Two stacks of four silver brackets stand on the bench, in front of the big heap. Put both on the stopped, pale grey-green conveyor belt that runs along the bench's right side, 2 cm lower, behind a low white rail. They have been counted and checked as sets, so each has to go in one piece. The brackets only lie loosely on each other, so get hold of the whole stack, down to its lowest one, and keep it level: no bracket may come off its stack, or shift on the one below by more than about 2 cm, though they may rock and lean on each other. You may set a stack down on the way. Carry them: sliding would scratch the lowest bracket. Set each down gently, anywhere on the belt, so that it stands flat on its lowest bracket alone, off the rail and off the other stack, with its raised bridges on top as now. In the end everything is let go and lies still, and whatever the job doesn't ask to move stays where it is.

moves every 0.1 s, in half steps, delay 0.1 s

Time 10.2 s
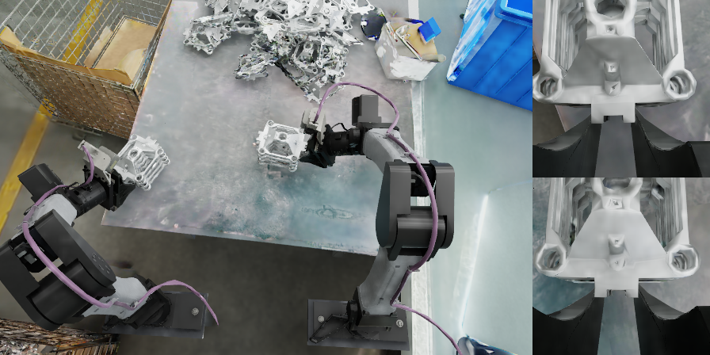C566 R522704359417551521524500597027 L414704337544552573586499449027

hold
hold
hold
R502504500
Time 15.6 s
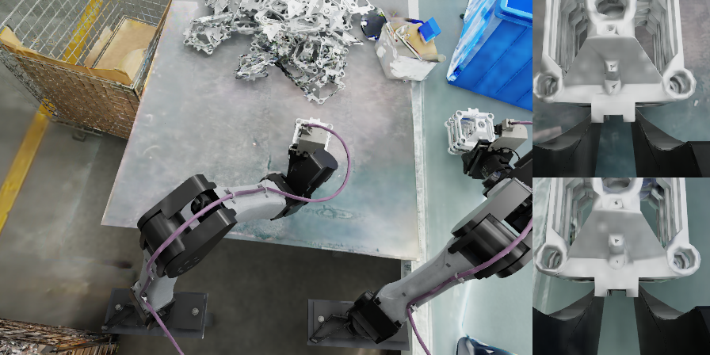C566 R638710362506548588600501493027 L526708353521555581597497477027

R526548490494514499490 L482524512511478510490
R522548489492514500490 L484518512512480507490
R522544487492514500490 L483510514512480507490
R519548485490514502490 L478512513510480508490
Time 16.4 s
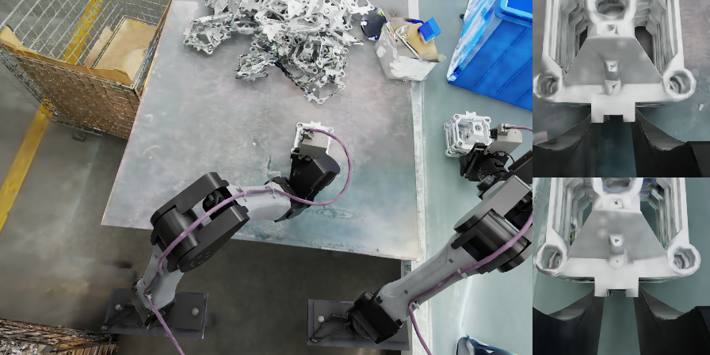C566 R639715363507547588600500492027 L528713353520555581598497478027

R519534485492512500490 L472510511511482510490
R517532486492512500490 L471510509511482510490
R517532486492512500490 L471510509509482510490
R517534484492512500490 L469512507509482510490
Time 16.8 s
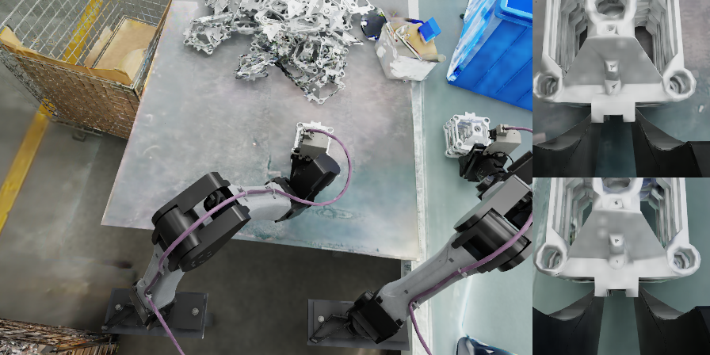C566 R640717363507547588600500492027 L528713353520554582598497478027

R515530484492512502490 L471510507509482510490
R511522487494510501490 L473506506508484508490
R506512492496506501490 L475504508506486507490
R499506496 L477502507506488507490
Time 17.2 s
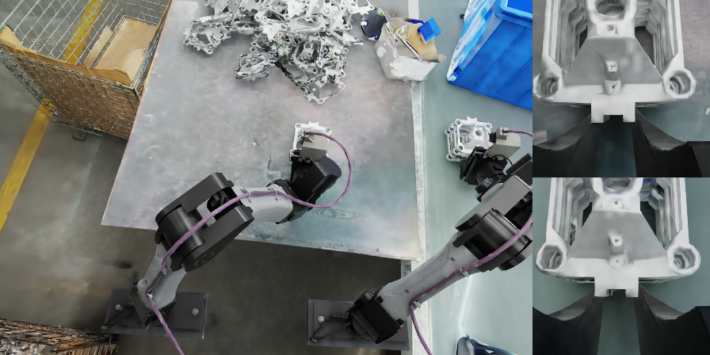C566 R642720362511550586599500487027 L527715354516553583598499482027

R496504499 L481502507503492505490
R494504499 L486500503501496504490
R494504499 L492502500
R496504499 L496502499
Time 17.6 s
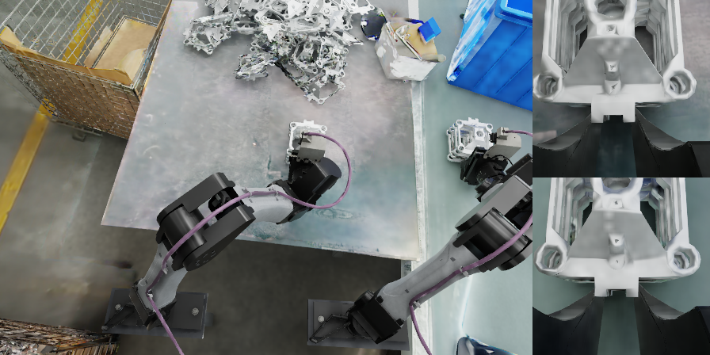C566 R642720361512550586599500486027 L525715354511551585599502486027

R496502501
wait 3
R498504499 L499504496
R497506497 L501508494
R497506497500498500532 L499508494500502500532
R500502498500498500532 L499508494500500500532
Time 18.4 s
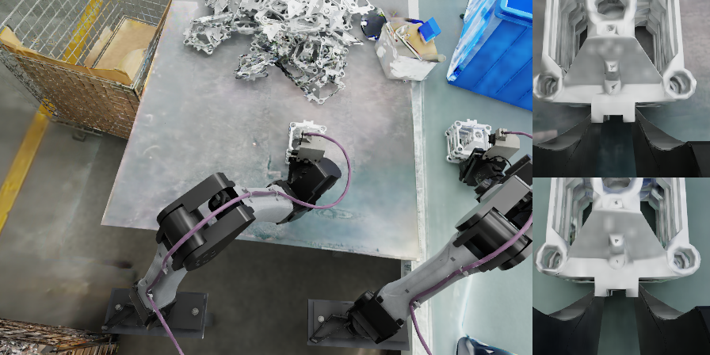C566 R642721361512550586599500486029 L525715354511551585599502486028

R500502498500498500527 L497508495499500502527
R499504496 L499508494
R501504496 L501508494
R501506496 L501508494
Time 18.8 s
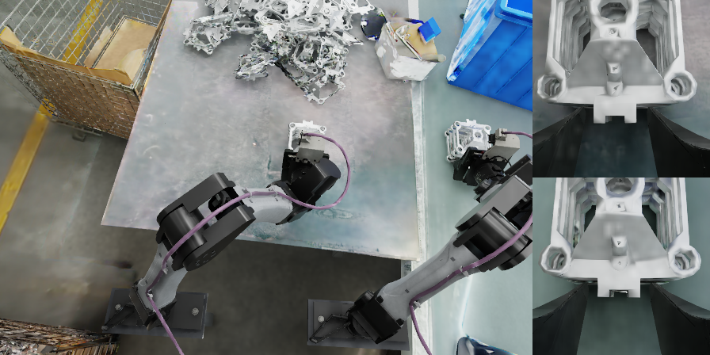C566 R642721361511550586599500487058 L525715355510550586599502487058

R501506496 L501508494
R498496484 L500500484
R497488472 L499490471
R493456452 L499458451
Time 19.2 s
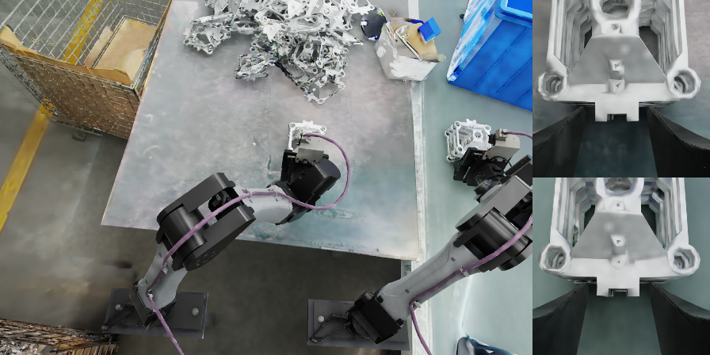C566 R642721360511550586599500487058 L524715354509551585599503488058

R492420438496502499500 L497430437496502499500
R482382443495500497500 L492392442497502495500
R475356457498498490500 L485362456497498488500
R453380474502496489500 L465382473499496488500
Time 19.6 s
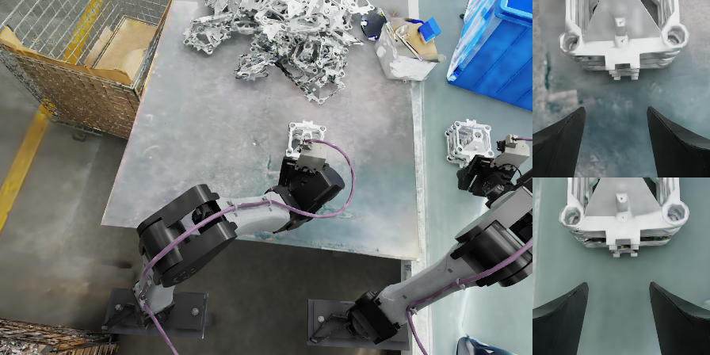C566 R639715351510555583599505485058 L522709344508557582599508485058

R434420483504498489500 L457410483501496485500
R416460483 L445440484498496490500
R436482490 L456472486495498495500
R439480496 L449480494497498495500
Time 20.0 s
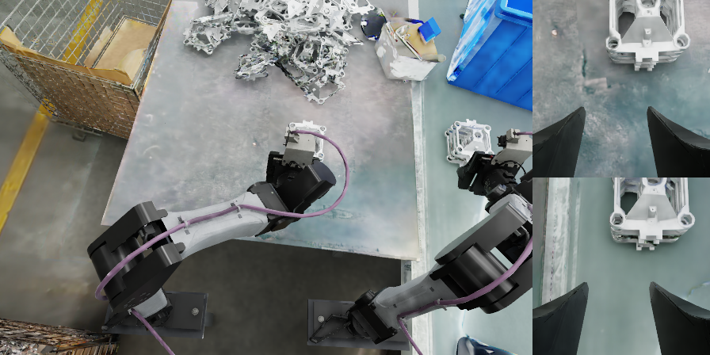C566 R629700346510554584599501488058 L513692339508557582599505487058

R433480495 L439484494497498495500
R414482494 L422482492495498497500
R438482498 L446480496
R442484497500506498500 L445482494
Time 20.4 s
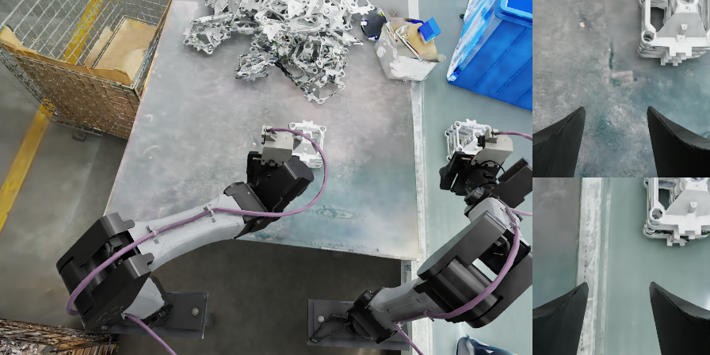C566 R617698346509554584599501489058 L502690338506559581599503490058

R435488493498508499500 L437488492496502499500
R418488491498506499500 L422486490494502499500
R443484495500508498500 L447484494
R445486494501508498500 L449486492496504499500
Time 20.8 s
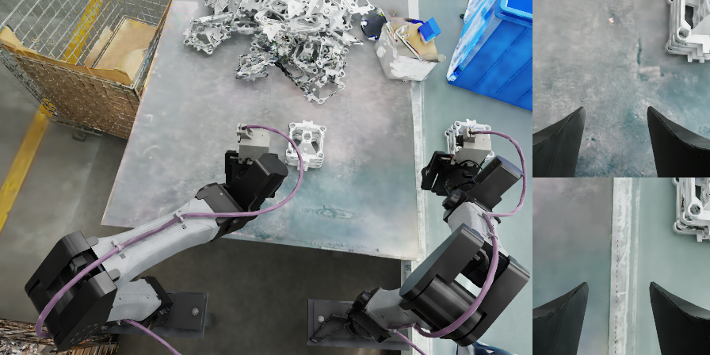C566 R605697345508554584600501490058 L491688337505560580600502493058

R437490492500510498500 L440492490494504501500
R418490491500508498500 L423490487494502501500
R445488493500508498500 L449488494
R451490491501510498500 L449490492496506499500
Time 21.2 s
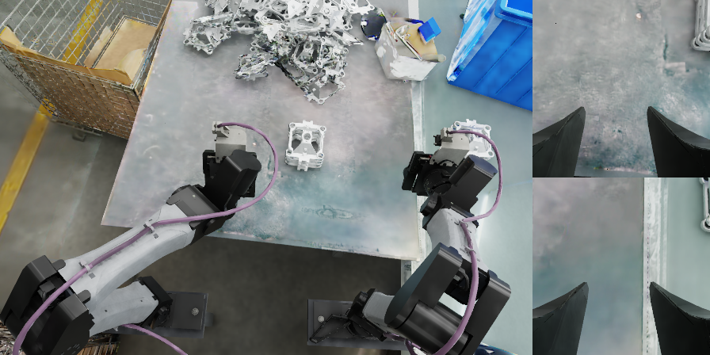C566 R595696344507554584600500491058 L481686336503562579600502494058

R442494489500512498500 L440494490494506501500
R421494488500510498500 L425492487494506501500
R449490492500510498500 L453490493498508499500
R452492489500512500500 L455492490496508499500
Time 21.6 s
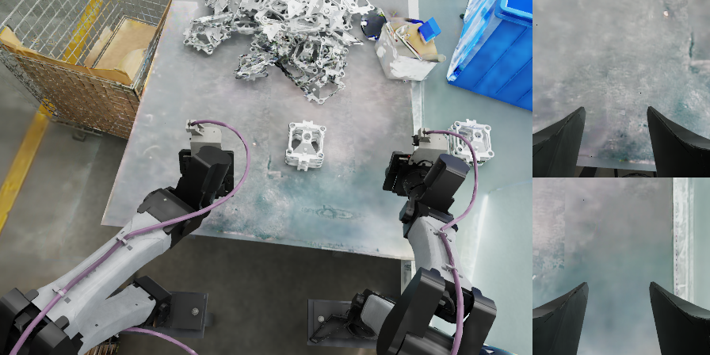C566 R583695344507554584600500492058 L470684335501563578600502497058

R443498487498514499500 L450496487494508501500
R424498483498512499500 L435492487494506501500
R452496487500514498500 L459492493496508499500
R457496485500516498500 L476496493498510499500
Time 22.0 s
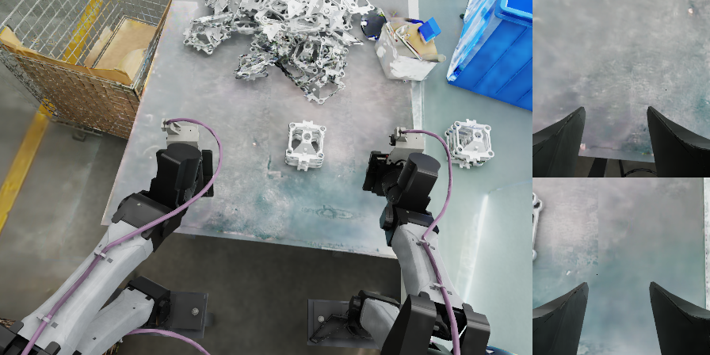C566 R569693343506553584600500494058 L458682334500564577600502499058

R449498485500516498500 L484500493496512499500
R430498484500512500500 L480498492498510499500
R457496485500516500500 L489498496498508500500
R460496487500518498500 L499498496498508500500
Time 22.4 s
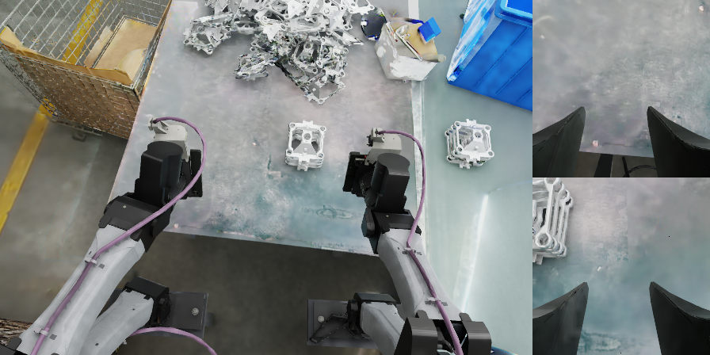C566 R557693342505554584600500494058 L453681333501565576600501498058

R452496487501516498500 L503500497498508500500
R436490489503514497500 L504500499500506498500
R461488493504516499500
R462484495506518499500
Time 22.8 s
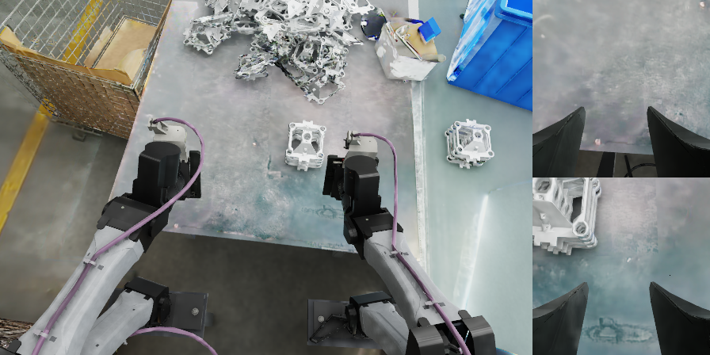C566 R546694340505556583600500494058 L453682332502566575600502496058

R451480499508518498500
R433478502508514498500
R459474508508516498500
R466482514512518499500
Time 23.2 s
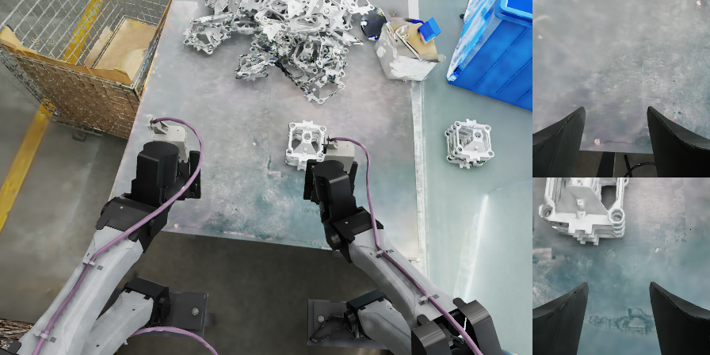C566 R535695338505557582600499494058 L453682332503566575600501495058

R469490518514518499500
R463496517514514499500
R471494517514514499500
R476488518514514499500
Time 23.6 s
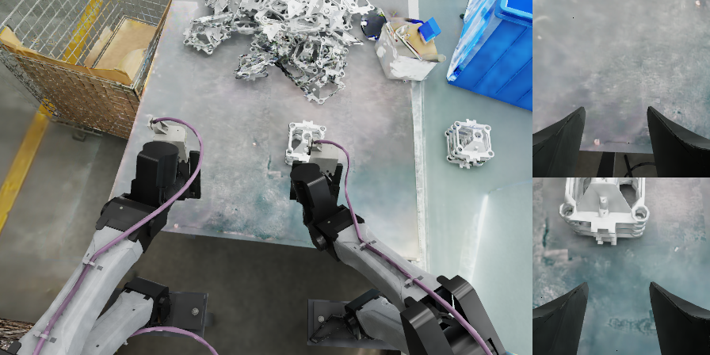C566 R528697339508555583600498492058 L453682332504566575600501494058

R483486516512512499500
R490486517513510501500
R494486518515510501500
R497494515512508499500
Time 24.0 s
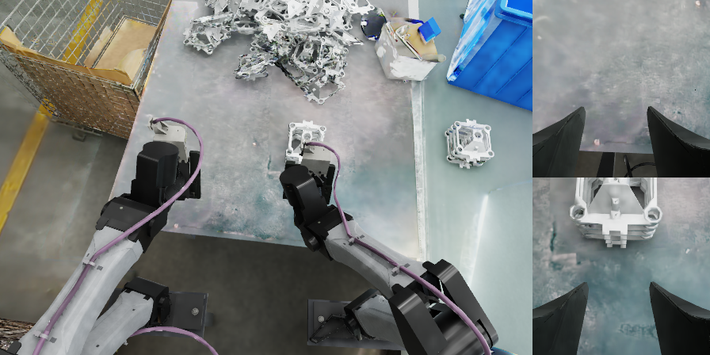C566 R525698340509552585600499490058 L453682332504566575600501494058

R500504510509508496500
R503510505507508496500
R506512501505508495500
R511512495503506493500
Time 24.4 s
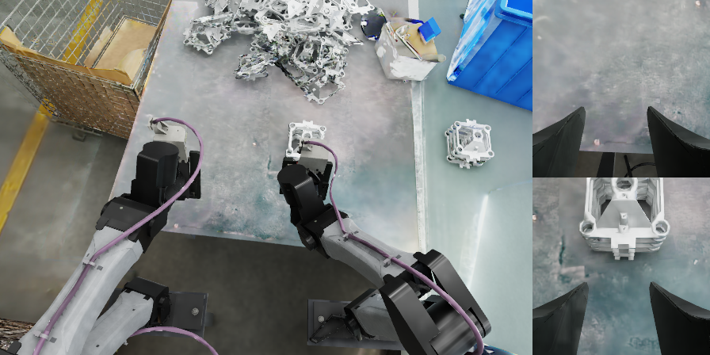C566 R523698343509548587599501489058 L453682332504566575600501494058

R511508493501506494500
R511504493501506494500
R509504494501506494500
R509504494501506494500
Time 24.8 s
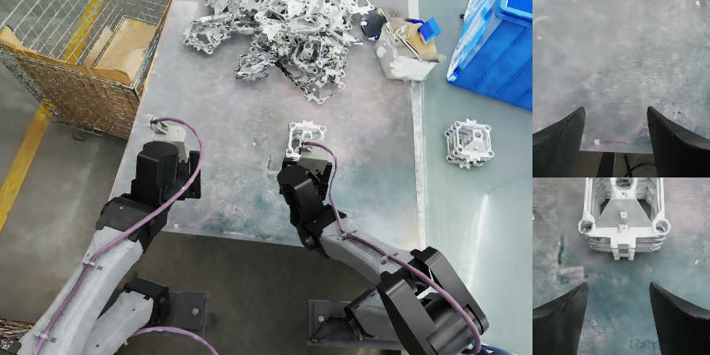C566 R523699343509548587599501489058 L453682332504566575600501494058

R509504494501506494500
R507504496
R505504497
R503502497
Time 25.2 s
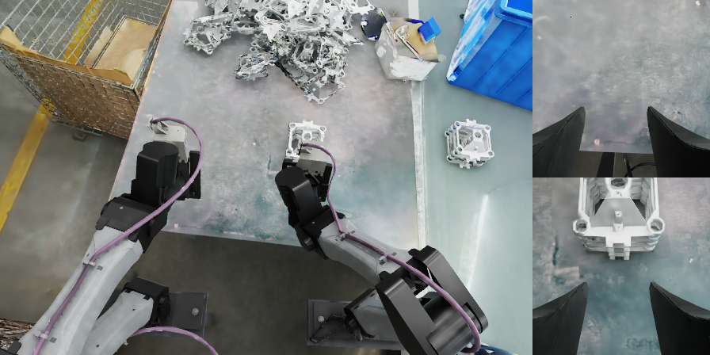C566 R524699342512547588599499487058 L453682332504566575600501494058

hold
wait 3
R499506504
R498514509
R498534519497498503500
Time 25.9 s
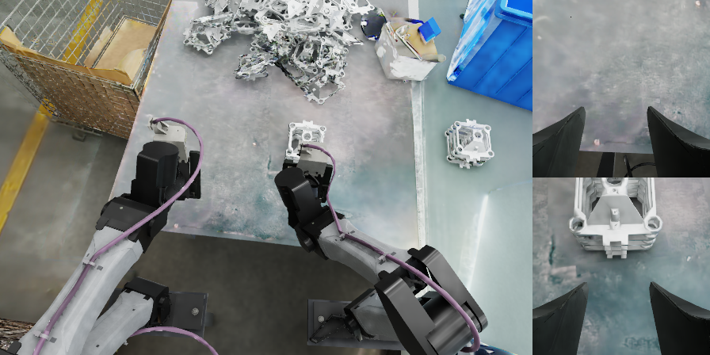C566 R525699342513547587599498486058 L453682332504566575600501494058

R502550524494498501500
R502540518494496501500
R505538519494496501500
R502530524
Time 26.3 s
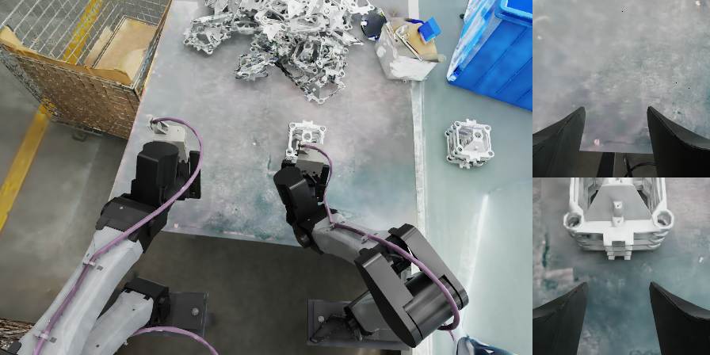C566 R524706345513548587599499486058 L453682332504566575600501494058

R502534524
R501528520496496499500
R499518523
R500508527
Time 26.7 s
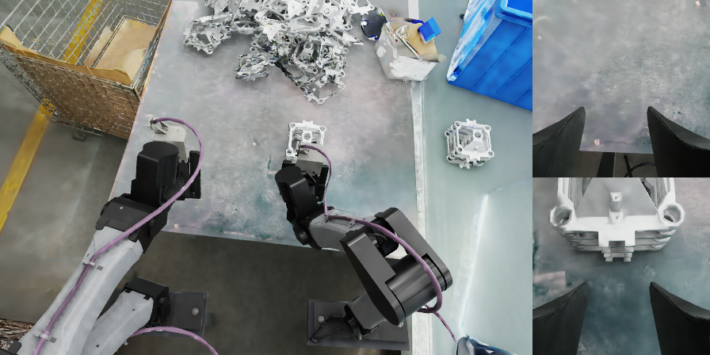C566 R525712347513550585599498486058 L453682332504566575600501494058

R497502531
R496496534503496503500
R492494537503496503500
R492494537503496503500
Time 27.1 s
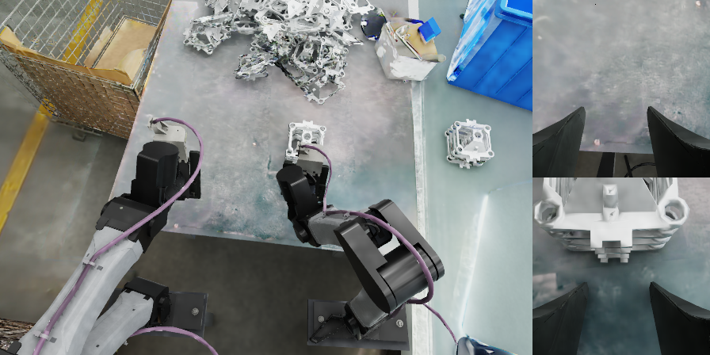C566 R526715347514551585599497486058 L453682332504566575600501494058

R493494532503496503500
R494494526503496503500
R495494522
R494494520
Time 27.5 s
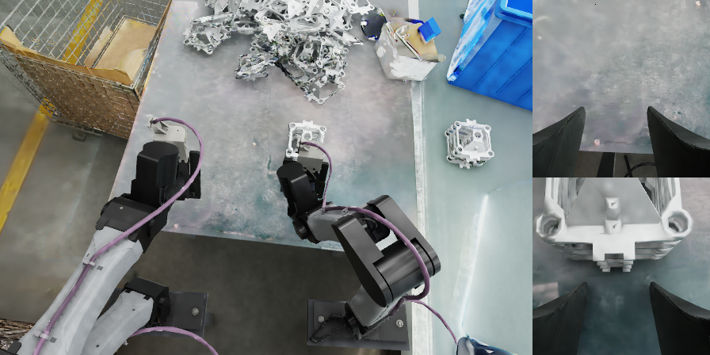C566 R526715350514551585599498485058 L453682332504566575600501494058

R494494520
R494494520
R495494515
R496494509
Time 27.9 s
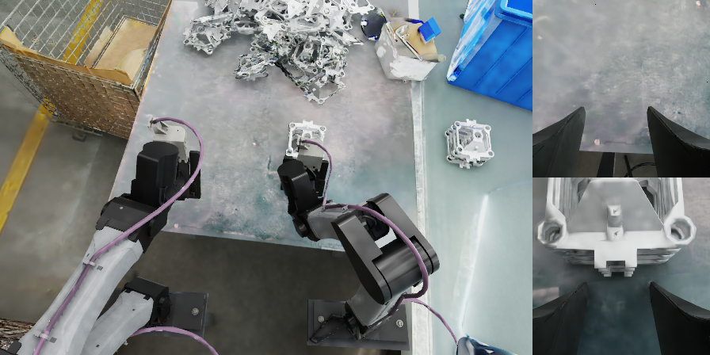C566 R525715351513551585599498486058 L453682332504566575600501494058

R497494507
R497494507
R499496504
R500496502
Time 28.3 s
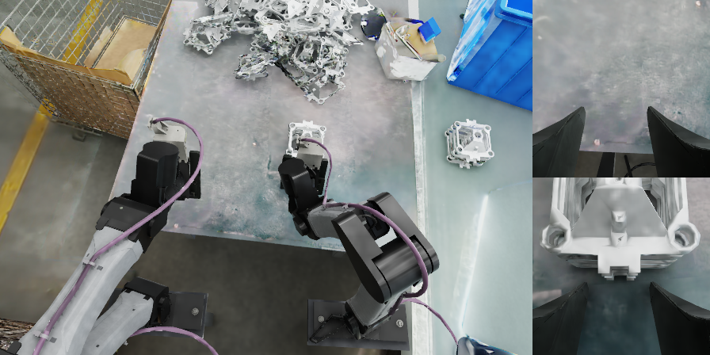C566 R525715352511551585599499488058 L453682332504566575600501494058

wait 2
R501502506
R503504512
R502508518
R502508518
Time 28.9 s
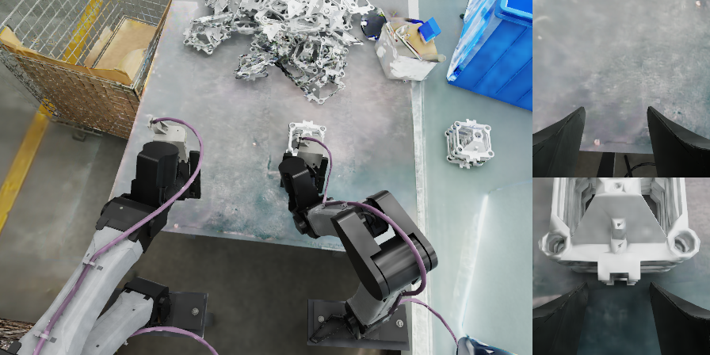C566 R525715353512550586599499487058 L453682332504566575600501494058

R501506512
R499506506
R499506502498498499460
R498506500498498499460
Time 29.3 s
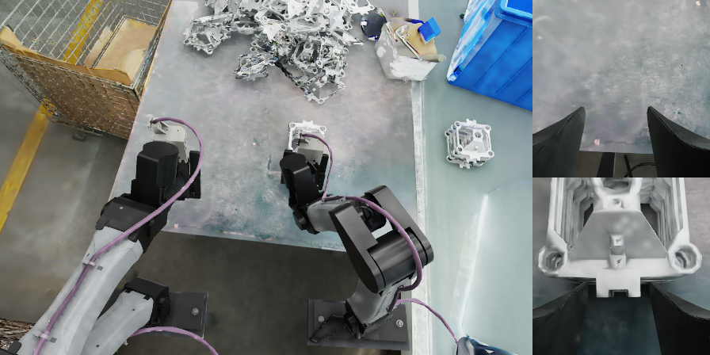C566 R526715356512550586599499486050 L453682332504566575600501494058

R498508499498498500460
R498508499498498500474
R497508497498498500474
R497508497498498500474
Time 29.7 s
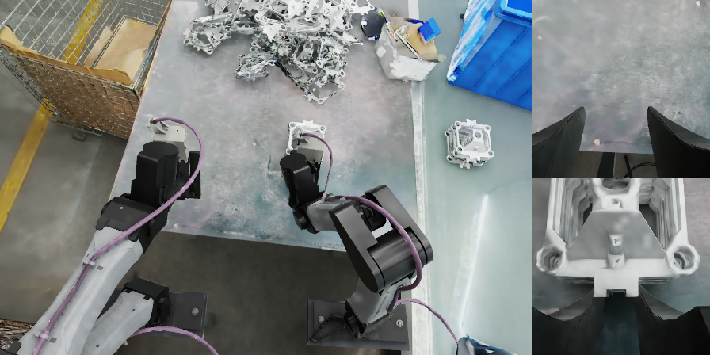C566 R526715356512550586599499487027 L453682332504566575600501494058

R498496499
R500486498
R500466498
R498444499
R498426499
R495408505509500504490
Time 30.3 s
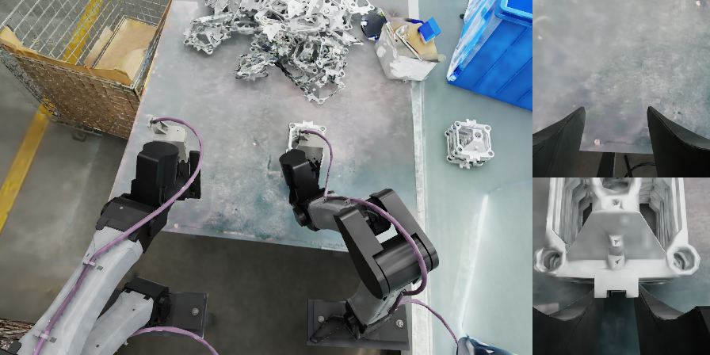C566 R526714354512554583599496488027 L453682332504566575600501494058

R493414516514502505490
R491422525520502506490
R491434525520502506490
R496444517517502504490
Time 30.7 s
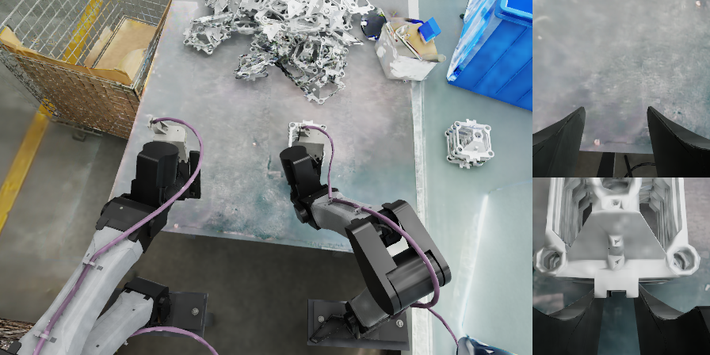C566 R526710353512556582599496489027 L453682332504566575600501494058

R496444517517504504490
R496444517517504504490
R498450517515504505490
R499464515511504504490
